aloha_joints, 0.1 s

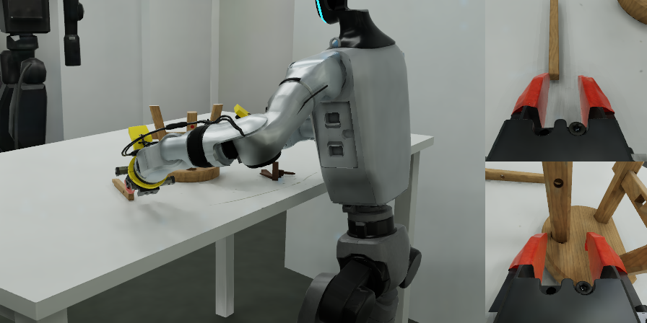R joints -32 -21 53 -15 27 28 -22, 301 61 54, 75 60 -28, 66 -71 24, 35. L joints 1 68 0 8 -49 13 -39, 296 269 30, 73 -46 -51, -51 -86 5, 25. Camera -548 1095 352, 57 -79 -23, -81 -59 1
[0.018, 1.182, -0.001, 0.147, -0.850, 0.225, -0.687, 0.29, -0.556, -0.374, 0.920, -0.264, 0.468, 0.480, -0.379, 0.40]

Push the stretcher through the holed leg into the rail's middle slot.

[0.014, 1.190, 0.022, 0.153, -0.854, 0.222, -0.682, 0.29, -0.552, -0.366, 0.922, -0.278, 0.473, 0.467, -0.369, 0.42]
